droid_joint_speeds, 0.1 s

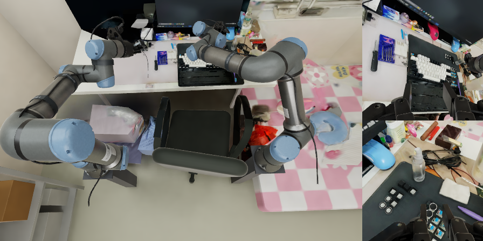R joints -52 -130 -74 -74 46 98, 750 -290 142, 35 -61 -71, -85 -52 2, 22. L joints -93 -82 -122 -19 64 -28, 528 199 343, 63 -47 -62, 0 -80 60, 42. Camera -249 6 1101, 42 0 -91, -3 -100 -1

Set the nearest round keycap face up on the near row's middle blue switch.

[-0.02, -0.98, 1.52, -0.99, 0.00, 0.70, 0.75, -0.25, -0.42, 0.08, 0.62, 0.05, -0.42, 0.53]
